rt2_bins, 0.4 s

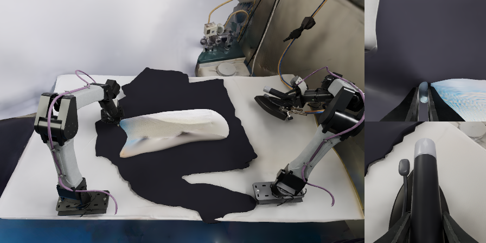R 419 -533 130, 50 58 -64, 74 -67 -2, 31. L 371 314 34, -1 0 -100, 23 -97 0, 9. Camera -155 13 869, 53 -3 -85, -5 -100 1

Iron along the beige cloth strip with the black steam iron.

0 128 129 106 127 129 128 255 128 128 128 128 128 128 254
